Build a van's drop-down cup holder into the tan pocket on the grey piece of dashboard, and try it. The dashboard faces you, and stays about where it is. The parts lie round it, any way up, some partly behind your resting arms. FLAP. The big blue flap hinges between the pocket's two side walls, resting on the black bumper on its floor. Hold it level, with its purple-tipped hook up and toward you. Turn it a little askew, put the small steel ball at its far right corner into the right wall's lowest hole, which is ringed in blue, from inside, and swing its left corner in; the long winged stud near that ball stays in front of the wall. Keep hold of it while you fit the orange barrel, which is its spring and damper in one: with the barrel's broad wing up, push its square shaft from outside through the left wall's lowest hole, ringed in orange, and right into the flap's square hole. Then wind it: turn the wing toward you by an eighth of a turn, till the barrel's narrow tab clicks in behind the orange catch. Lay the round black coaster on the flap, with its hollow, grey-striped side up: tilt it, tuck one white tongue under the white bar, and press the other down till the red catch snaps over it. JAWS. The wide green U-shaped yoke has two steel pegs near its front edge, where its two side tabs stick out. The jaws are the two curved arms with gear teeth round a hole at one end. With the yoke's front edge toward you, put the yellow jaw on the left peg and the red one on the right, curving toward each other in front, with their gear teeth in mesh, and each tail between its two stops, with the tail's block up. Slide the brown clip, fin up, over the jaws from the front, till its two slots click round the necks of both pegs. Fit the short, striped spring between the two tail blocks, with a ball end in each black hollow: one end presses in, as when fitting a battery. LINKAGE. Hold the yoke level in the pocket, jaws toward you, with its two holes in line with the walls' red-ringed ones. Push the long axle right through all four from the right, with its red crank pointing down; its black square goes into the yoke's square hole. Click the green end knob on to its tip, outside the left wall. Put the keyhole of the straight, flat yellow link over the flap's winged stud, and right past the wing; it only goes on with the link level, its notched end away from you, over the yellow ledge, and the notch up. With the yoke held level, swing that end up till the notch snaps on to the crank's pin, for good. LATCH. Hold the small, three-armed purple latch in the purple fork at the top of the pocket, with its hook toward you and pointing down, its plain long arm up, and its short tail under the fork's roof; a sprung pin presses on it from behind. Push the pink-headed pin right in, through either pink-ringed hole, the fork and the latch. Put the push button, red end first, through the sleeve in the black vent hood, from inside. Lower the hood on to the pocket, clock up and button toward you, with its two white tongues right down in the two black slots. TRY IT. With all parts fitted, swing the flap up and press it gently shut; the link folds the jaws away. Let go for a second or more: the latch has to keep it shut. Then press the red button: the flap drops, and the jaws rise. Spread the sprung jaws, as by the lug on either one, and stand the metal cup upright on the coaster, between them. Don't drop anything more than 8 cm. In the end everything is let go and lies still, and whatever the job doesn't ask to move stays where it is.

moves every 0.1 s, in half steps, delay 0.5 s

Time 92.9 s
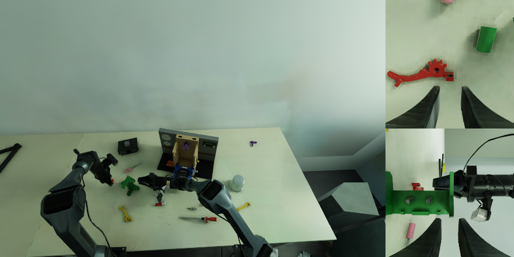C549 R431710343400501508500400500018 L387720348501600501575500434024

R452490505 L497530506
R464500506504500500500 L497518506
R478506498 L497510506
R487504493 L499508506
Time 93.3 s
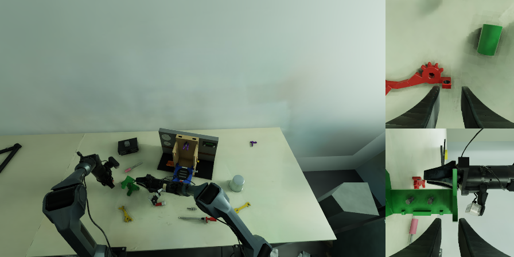C549 R427711343402503520498400502018 L387727347501600499575499434024

R491502491 L498508504
R491502491 L498508504
R491502491 L498506504500500502475
R491502491 L498504502500500502475
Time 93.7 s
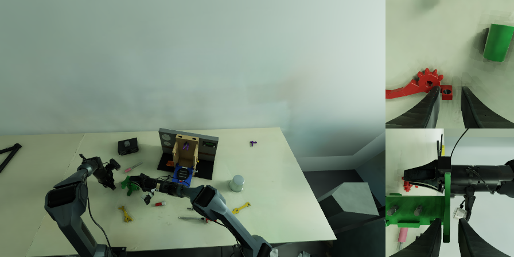C549 R421709345403501523499400500018 L387731347501600500575499434024

R493500493 L500500502500500500490
R496500496 L500500502500500500490
L500500502500500500490
R500500500500500500482
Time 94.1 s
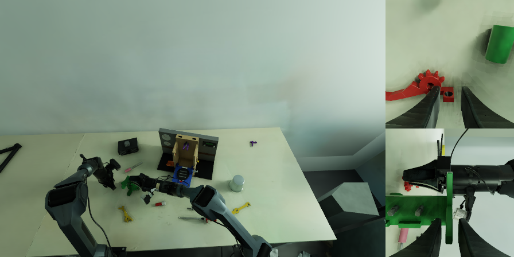C549 R420709345403501523499400500018 L387732347501600500575499434017

R500500500500500500482
R500500500500500500495
R500500500500500500495
R500500500500500500495
